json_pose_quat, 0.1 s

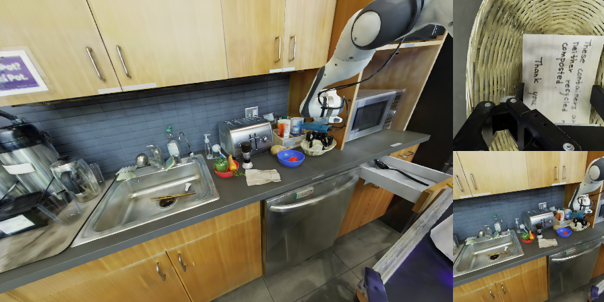R 551 -268 166, 0 1 -100, 100 7 0, 73. Camera 75 560 600, 82 -37 -43, -46 -88 -12
{"arm": {"position": [0.551, -0.268, 0.166], "rotation": [0.004, -0.683, -0.730, -0.003], "gripper": 0.073}}

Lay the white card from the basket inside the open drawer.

{"arm": {"position": [0.550, -0.268, 0.170], "rotation": [0.006, -0.683, -0.730, -0.003], "gripper": 0.033}}
